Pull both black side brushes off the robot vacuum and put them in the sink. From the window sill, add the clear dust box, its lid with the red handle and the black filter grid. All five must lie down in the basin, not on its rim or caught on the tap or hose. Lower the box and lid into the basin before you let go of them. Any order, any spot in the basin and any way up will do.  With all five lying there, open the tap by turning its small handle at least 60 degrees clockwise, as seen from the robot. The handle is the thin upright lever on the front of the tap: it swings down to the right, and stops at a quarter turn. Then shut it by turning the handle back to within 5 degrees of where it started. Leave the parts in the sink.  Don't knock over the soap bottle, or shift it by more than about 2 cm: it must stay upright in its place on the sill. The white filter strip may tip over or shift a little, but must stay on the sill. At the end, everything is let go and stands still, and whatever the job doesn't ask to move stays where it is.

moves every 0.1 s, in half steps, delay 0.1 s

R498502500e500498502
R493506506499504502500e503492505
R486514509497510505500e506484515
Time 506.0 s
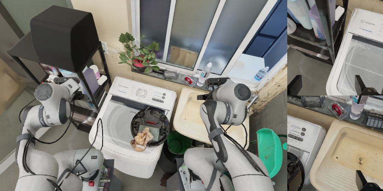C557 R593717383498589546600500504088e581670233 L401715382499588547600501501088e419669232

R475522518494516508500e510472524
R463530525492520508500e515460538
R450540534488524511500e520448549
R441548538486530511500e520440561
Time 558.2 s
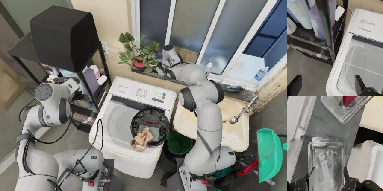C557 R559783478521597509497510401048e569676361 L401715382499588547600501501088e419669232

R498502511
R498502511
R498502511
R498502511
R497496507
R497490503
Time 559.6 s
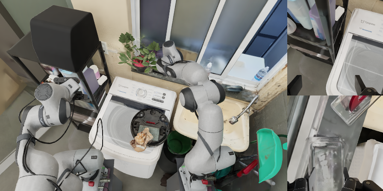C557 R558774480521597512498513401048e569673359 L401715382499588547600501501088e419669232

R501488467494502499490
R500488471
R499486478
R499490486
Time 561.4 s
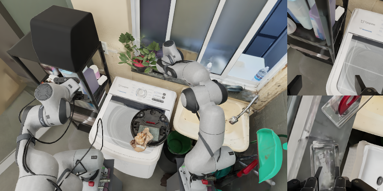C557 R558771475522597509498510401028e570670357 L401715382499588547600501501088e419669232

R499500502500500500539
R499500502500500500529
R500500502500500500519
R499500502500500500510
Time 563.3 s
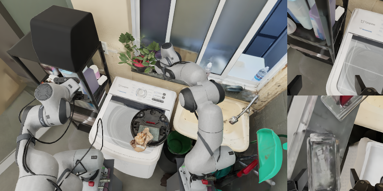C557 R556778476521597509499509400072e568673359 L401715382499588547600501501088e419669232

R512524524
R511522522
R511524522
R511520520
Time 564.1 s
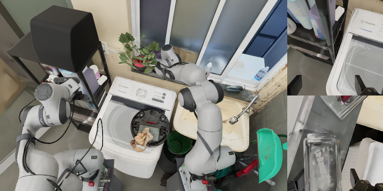C557 R556782476521597509499509400072e568675361 L401715382499588547600501501088e419669232

R509514521504496499494
R511512520
R510512518504496499460
R510510516504496499460
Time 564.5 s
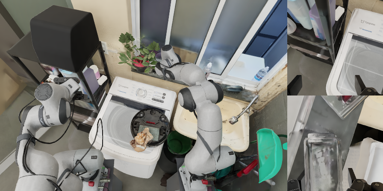C557 R557783477521597509499510400064e568676361 L401715382499588547600501501088e419669232

R507508511502496500460
R501504506502498500460
R500504502500498500460
R500504500500500500460
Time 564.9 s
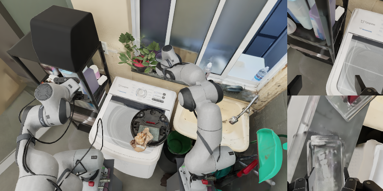C557 R558783479522597511501511401049e569676362 L401715382499588547600501501088e419669232

R500504500500500500460
hold
hold
R500504500
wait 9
R497494497
R497486495
R496470491
R494454485
R493434479
R491416471
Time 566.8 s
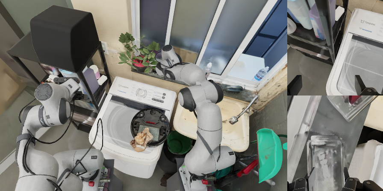C557 R558782479522597511501511401049e569676361 L401715382499588547600501501088e419669232

R491426469
R494442464
R495462462494500499490
R497474462494500499490
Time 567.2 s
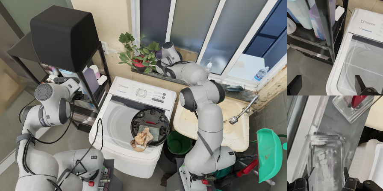C557 R557776480521597514501514401049e569673360 L401715382499588547600501501088e419669232

R499478461494500499490
R498478464494500499490
R499476467
R498480476
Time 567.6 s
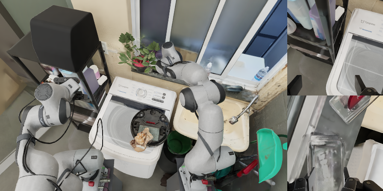C557 R557775478521597512501512401049e569672359 L401715382499588547600501501088e419669232

R499488486
R498498492
R498504499
R499508502
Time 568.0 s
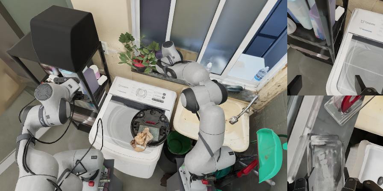C557 R557772475522597511501511401049e570669356 L401715382499588547600501501088e419669232

R497506507
R498504509
R498502509
R498502509
R498502509
R498502509
R498502509
R498502509
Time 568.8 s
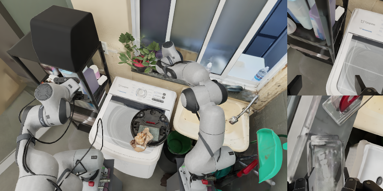C557 R557772474521597510501510401049e570669356 L401715382499588547600501501088e419669232

R498502511
R498502509
R500502508
R499502506
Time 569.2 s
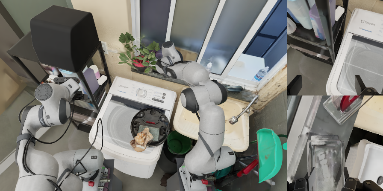C557 R556772475521597511501511401049e569670357 L401715382499588547600501501088e419669232

hold
hold
hold
hold
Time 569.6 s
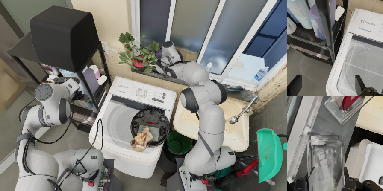C557 R556773476521597511501511401049e569670357 L401715382499588547600501501088e419669232

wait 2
R500498492
R501498485
R504496456500494500490
R505496425500490500490
R509492397500486498490
R517486377500484498490
R523482367500482498490
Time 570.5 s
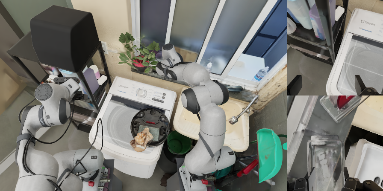C557 R556774471520597512505511401049e570666353 L401715382499588547600501501088e419669232

R528480362499482496490
R543486365499478496490
R554490368501474496490
R559494382501474496490
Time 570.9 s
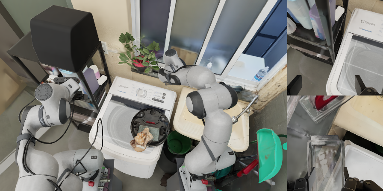C557 R558773457518598513514510402049e572657343 L401715382499588547600501501088e419669232

R569498390501464496490
R575500396503454495490
R559498419503464495490
R564500423503462495490
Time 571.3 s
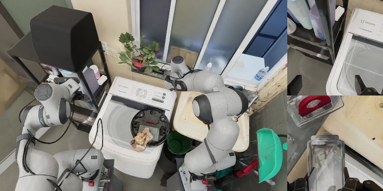C557 R566774446516597516530510405049e576651334 L401715382499588547600501501088e419669232

R569502426501456496490
R559502437501462496490
R568506437501462498490
R572508440502458500490
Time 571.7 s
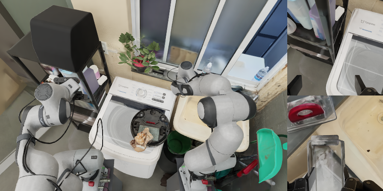C557 R576776440514597519548510413049e580648328 L401715382499588547600501501088e419669232

R563508444500462500490
R571510442500462500490
R570510441500458498490
R559508445502462500490
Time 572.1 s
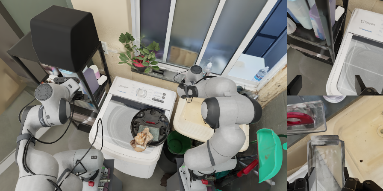C557 R587778435510597521563511423049e583647326 L401715382499588547600501501088e419669232

R563510444502460500490
R567512443502458500490
R556510448500462498490
R560518449500458498490
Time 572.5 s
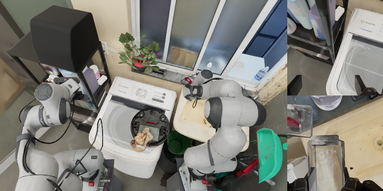C557 R598781431505597523577511437049e585646324 L401715382499588547600501501088e419669232

R560524449501452498490
R541520458501464498490
R540536462501464498490
R537552465500460498490
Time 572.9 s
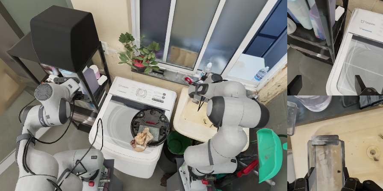C557 R608784426500597524588511454049e588646324 L401715382499588547600501501088e419669232

R524546472500468500490
R523562476500480498490
R519574483500490498490
R517584486500494500490
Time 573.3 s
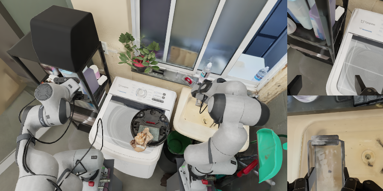C557 R614791423498597524593511466049e591648329 L401715382499588547600501501088e419669232

R510596489
R505602497
R501602504
R494602510
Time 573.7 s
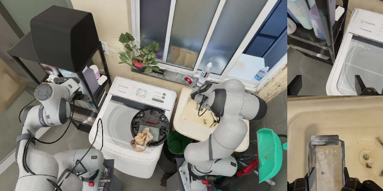C557 R618806421498597524594510467049e596655339 L401715382499588547600501501088e419669232

R492602510
R491602512
R491602512
R489600515
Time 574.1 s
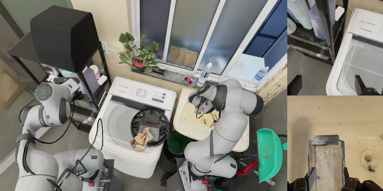C557 R618819421498597523594509467049e602663348 L401715382499588547600501501088e419669232

R488600517
R486598518
R484598520
R484592520503496503490
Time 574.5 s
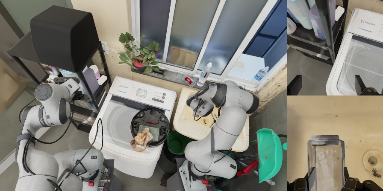C557 R618834421499597522594509466049e608675357 L401715382499588547600501501088e419669232

R484568520505496503490
R484556520505496503490
R484544520505496503490
R484538518505496503490
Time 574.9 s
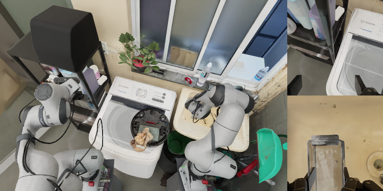C557 R618846422499598522594508467049e611685362 L401715382499588547600501501088e419669232

R483532516505498503490
R483526514505498503490
R482522512505498503490
R482518512505498505490
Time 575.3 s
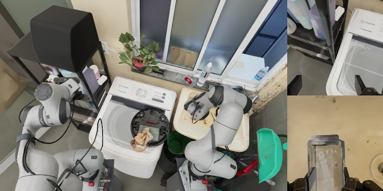C557 R618852422499598522594508467049e612691365 L401715382499588547600501501088e419669232

R482514512503498505490
R482514512503498505490
R483512514503498505490
R482506512505498503490
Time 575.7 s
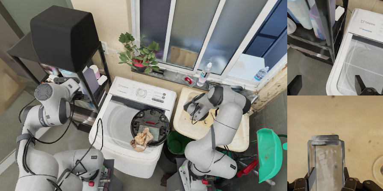C557 R618855423499598522594508467049e613694366 L401715382499588547600501501088e419669232

R482500510505498503490
R484496510
R481496508503498505490
R481496508503498505490
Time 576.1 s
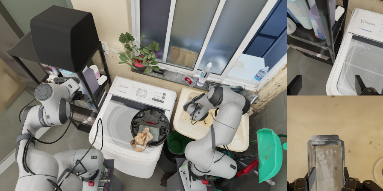C557 R618856423499597522594508467049e613695366 L401715382499588547600501501088e419669232

R481496508503498505490
R483496506
R486496503
R490496502
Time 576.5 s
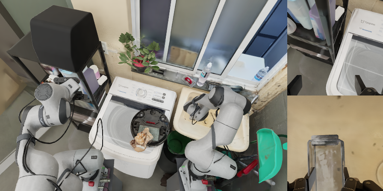C557 R617856424497597523595510469049e614695366 L401715382499588547600501501088e419669232

R494496499
R497496497
R499498496
R501498496
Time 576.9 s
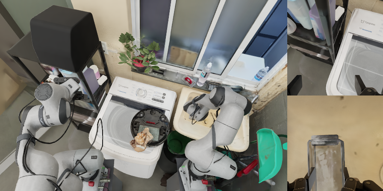C557 R616856425497597524594511468049e615696365 L401715382499588547600501501088e419669232

R501498496
R501498496
R501498496
R501498498
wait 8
R500498498500500498520
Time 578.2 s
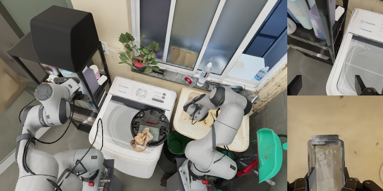C557 R616856424497597524594511468049e615696365 L401715382499588547600501501088e419669232

R500498498500500498520
R500498498500500498520
R500498500500500498512
hold
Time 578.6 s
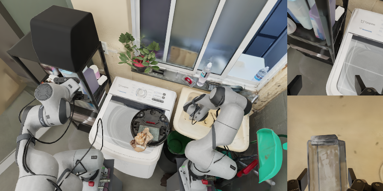C557 R616856424497597524594511468067e615695365 L401715382499588547600501501088e419669232

hold
hold
hold
hold
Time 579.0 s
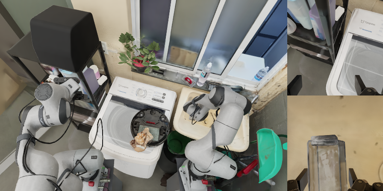C557 R616856424497597524594510468068e614695365 L401715382499588547600501501088e419669232

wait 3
R502498500
R502494500
R501446494
R501398487
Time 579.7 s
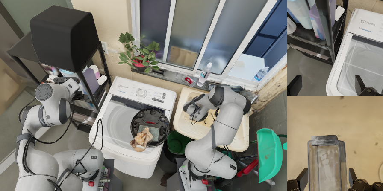C557 R616855424498597524594510468068e614693365 L401715382499588547600501501088e419669232

R498356476
R494330464
R494338458495488503500
R498354455492476502500
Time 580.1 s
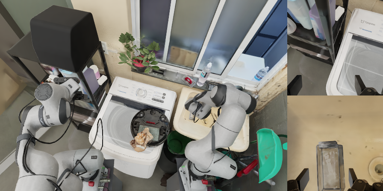C557 R618838424500597526594509468068e611680359 L401715382499588547600501501088e419669232

R507380459491460498500
R518400461490450494500
R527414465492444492500
R532418470491440490500
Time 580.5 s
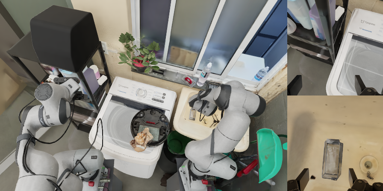C557 R618819421498597524598506483068e606664347 L401715382499588547600501501088e419669232

R535420473491438490500
R534418478491438490500
R530418481493438489500
R528416481493436489500
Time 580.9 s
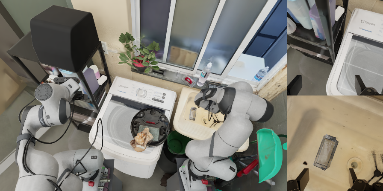C557 R624806418498598520599500514068e604655336 L401715382499588547600501501088e419669232

R528416481493436489500
R528416481493436489500
R531416485493436489500
R532418488493436489500
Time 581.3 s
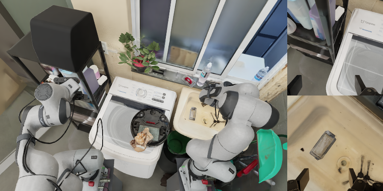C557 R628796416498598517592495538068e602650328 L401715382499588547600501501088e419669232

R534422494493436489500
R535424502493436489500
R538430512493436489500
R539434518493436489500
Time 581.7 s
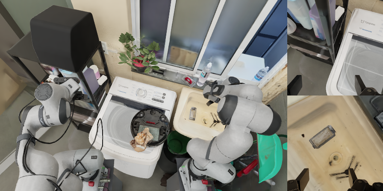C557 R632785415499599515578491562068e598647321 L401715382499588547600501501088e419669232

R541440525493436489500
R542444529493436489500
R547446543502440491500
R552446556511442495500
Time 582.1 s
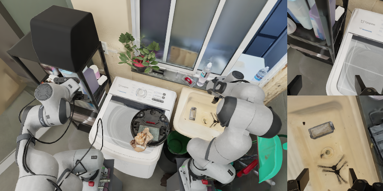C557 R637777417502599513556488582068e596646319 L401715382499588547600501501088e419669232

R557452569520448497500
R553460576525454502500
R544470576526462504500
R537484578524470505500
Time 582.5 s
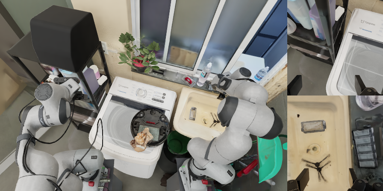C557 R644769424501598522536479591068e597646319 L401715382499588547600501501088e419669232

R532496575521474503500
R527502572517478504500
R526504566515480505500
R524502560515484505500
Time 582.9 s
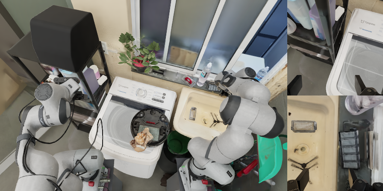C557 R648767431498595530526472592068e600647321 L401715382499588547600501501088e419669232

R523500554513486503500
R520500551513486503500
R518500549513486503500
R517500547513486503500
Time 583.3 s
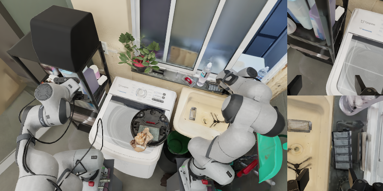C557 R649767435497594533522468592068e603648322 L401715382499588547600501501088e419669232

R518500543511488504500
R517500537509490504500
R514500534509492504500
R511500530507492504500
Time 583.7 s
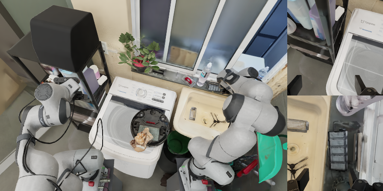C557 R650767436496594535520467592068e604649323 L401715382499588547600501501088e419669232

R511500528507494503500
R511500528507494503500
R511500528507494503500
R510500524507494503500
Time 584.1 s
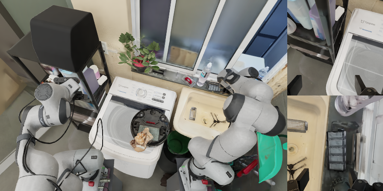C557 R650767437495593536520466592068e605649324 L401715382499588547600501501088e419669232

R508502517504496501500
R504502509
hold
hold
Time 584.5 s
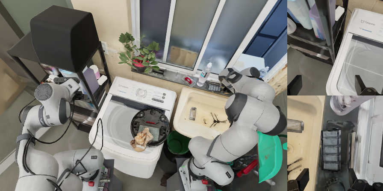C557 R652768440494592538518464591068e608651325 L401715382499588547600501501088e419669232

R497496497
R499496496
R499498496
R499498494
R499498494
R499498494
R499498494
R499498494
R499498494
R499498494
R499500494
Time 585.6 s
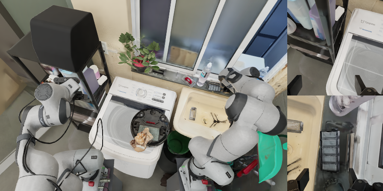C557 R652767441494592538518464591068e608651325 L401715382499588547600501501088e419669232

R499502494
R499502494
R499502496
hold
